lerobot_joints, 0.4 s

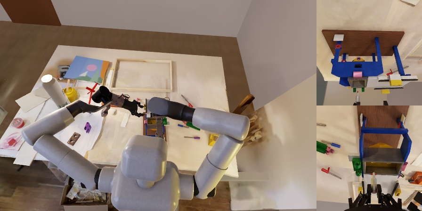R joints 149 17 -121 -108 20 -21 62, 376 -26 222, 39 1 -92, -11 99 -4, 11. L joints -132 57 123 -106 97 -31 44, 404 74 229, 14 -72 -68, 98 18 1, 48. Camera -195 -36 1152, 57 1 -82, 6 -100 3
{"right_j1.pos": 149.0, "right_j2.pos": 17.4, "right_j3.pos": -120.5, "right_j4.pos": -107.6, "right_j5.pos": 20.1, "right_j6.pos": -20.8, "right_j7.pos": 62.3, "right_grip.pos": 16, "left_j1.pos": -132.1, "left_j2.pos": 57.0, "left_j3.pos": 123.0, "left_j4.pos": -106.0, "left_j5.pos": 96.7, "left_j6.pos": -31.1, "left_j7.pos": 44.4, "left_grip.pos": 68}

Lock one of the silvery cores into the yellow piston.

{"right_j1.pos": 147.6, "right_j2.pos": 16.9, "right_j3.pos": -121.2, "right_j4.pos": -107.4, "right_j5.pos": 19.2, "right_j6.pos": -20.6, "right_j7.pos": 61.5, "right_grip.pos": 0, "left_j1.pos": -132.1, "left_j2.pos": 57.0, "left_j3.pos": 123.0, "left_j4.pos": -106.0, "left_j5.pos": 96.7, "left_j6.pos": -31.1, "left_j7.pos": 44.4, "left_grip.pos": 67}
